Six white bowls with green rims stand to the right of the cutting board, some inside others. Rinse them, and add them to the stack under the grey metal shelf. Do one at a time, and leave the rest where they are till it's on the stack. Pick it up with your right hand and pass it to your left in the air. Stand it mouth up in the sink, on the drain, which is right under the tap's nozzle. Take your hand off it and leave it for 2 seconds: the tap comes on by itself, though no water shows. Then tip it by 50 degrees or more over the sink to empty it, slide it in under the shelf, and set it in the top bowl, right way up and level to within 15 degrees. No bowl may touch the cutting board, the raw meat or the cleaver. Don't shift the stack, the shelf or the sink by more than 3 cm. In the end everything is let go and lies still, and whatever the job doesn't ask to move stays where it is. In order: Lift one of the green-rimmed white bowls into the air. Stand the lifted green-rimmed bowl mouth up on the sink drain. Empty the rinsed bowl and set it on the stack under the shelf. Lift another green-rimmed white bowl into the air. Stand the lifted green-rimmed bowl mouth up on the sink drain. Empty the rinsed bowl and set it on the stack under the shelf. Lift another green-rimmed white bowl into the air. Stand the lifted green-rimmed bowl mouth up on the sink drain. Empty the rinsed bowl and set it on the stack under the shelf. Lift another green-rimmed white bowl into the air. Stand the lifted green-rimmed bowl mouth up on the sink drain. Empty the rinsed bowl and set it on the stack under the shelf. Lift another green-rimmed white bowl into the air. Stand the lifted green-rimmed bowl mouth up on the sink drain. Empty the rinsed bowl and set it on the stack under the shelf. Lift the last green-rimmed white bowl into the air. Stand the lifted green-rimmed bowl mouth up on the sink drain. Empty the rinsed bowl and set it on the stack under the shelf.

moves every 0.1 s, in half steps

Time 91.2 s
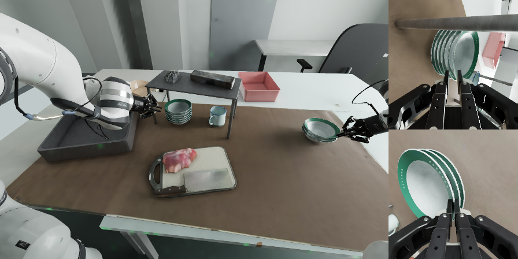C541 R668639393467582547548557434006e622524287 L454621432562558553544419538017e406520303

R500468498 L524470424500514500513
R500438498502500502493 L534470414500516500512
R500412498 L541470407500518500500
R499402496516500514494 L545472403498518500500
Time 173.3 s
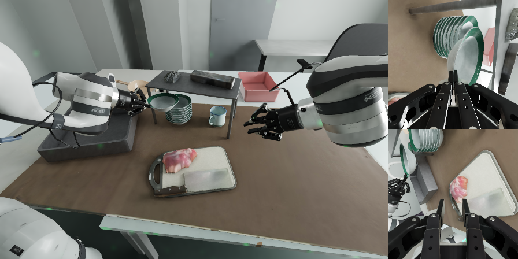C541 R545598363433560544551580467030e599519225 L449605416557559558540419543003e398516280

L596524632508468499497
L594526634508468499497
L573542617506476501497
L554556595504482501497
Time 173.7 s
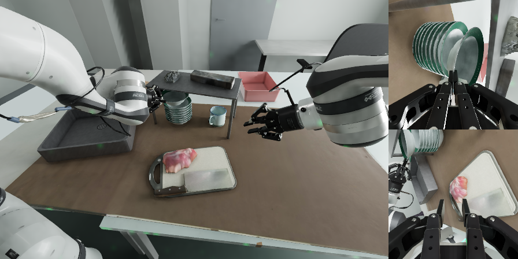C541 R545598363433560544551580467030e599519225 L463609430548556568531417546003e408519297

L526556569505490503497
L507546548505494503497
L499530533
L493518523
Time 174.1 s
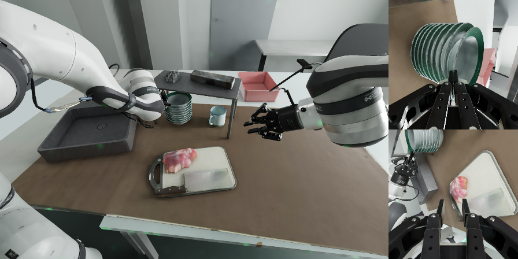C541 R545598363433560544551580467030e599519225 L466617435545556569530417548003e412522307

L492508517
L494504515
L494504515
L494504515
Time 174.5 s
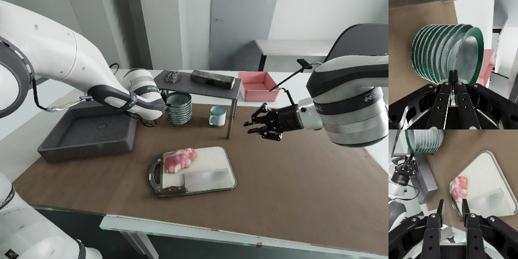C541 R545598363433560544551580467030e599519225 L466617436545556570530417548003e412522307

L494504515
L496504515
L496502515
L500502512
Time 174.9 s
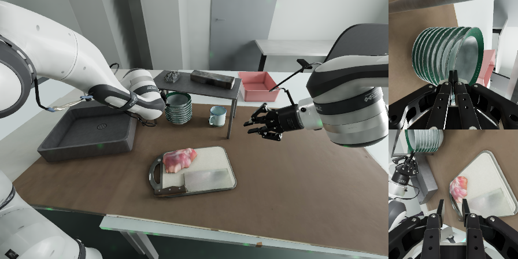C541 R545598363433560544551580467030e599519225 L465618437544556570531417547003e413522308

L503500508502502500514
L503496506502502500513
L502494502500500498513
hold
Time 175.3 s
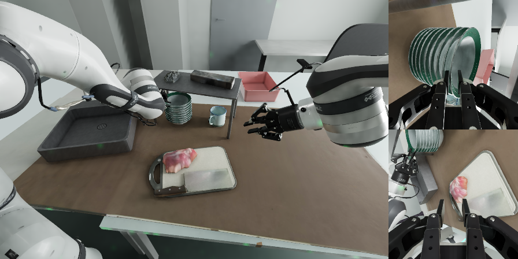C541 R545598363433560544551580467030e599519225 L465617438545555570531417546016e413522308

L490492483
L482484470
L466464446
L451446422
L447442413
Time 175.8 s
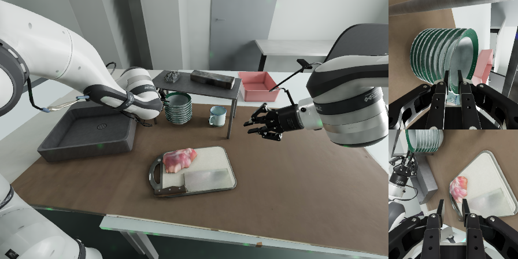C541 R545598363433560544551580467030e599519225 L463614435545555571530416546016e411521304

L449444410
L462462429
L474480447
L485494464
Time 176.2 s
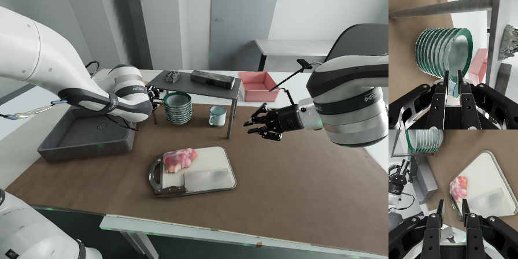C541 R545598363433560544551580467030e599519225 L458607428545554571529416545016e406518295

L490502475
L491504479
L493504481
L493500481
